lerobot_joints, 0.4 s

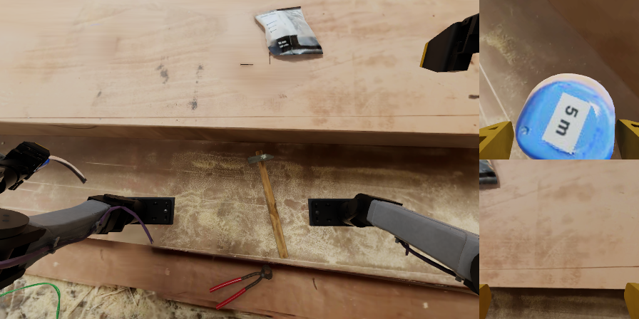R joints -13 78 98 -83 -5 -11, 278 -358 348, 47 -1 -88, 0 -100 1, 93. L joints 71 78 34 -6 11 14, 140 613 107, 38 52 -76, 79 -61 -2, 68. Camera 59 -3 616, 17 1 -98, 1 -100 -1
{"right_j1.pos": -12.6, "right_j2.pos": 77.5, "right_j3.pos": 97.7, "right_j4.pos": -82.7, "right_j5.pos": -5.1, "right_j6.pos": -11.4, "right_grip.pos": 100, "left_j1.pos": 70.5, "left_j2.pos": 78.4, "left_j3.pos": 33.8, "left_j4.pos": -6.5, "left_j5.pos": 10.6, "left_j6.pos": 14.4, "left_grip.pos": 73}

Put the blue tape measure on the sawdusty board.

{"right_j1.pos": -12.6, "right_j2.pos": 77.5, "right_j3.pos": 97.7, "right_j4.pos": -82.7, "right_j5.pos": -5.1, "right_j6.pos": -11.4, "right_grip.pos": 100, "left_j1.pos": 72.4, "left_j2.pos": 91.9, "left_j3.pos": 27.1, "left_j4.pos": 15.8, "left_j5.pos": 16.3, "left_j6.pos": 17.4, "left_grip.pos": 28}
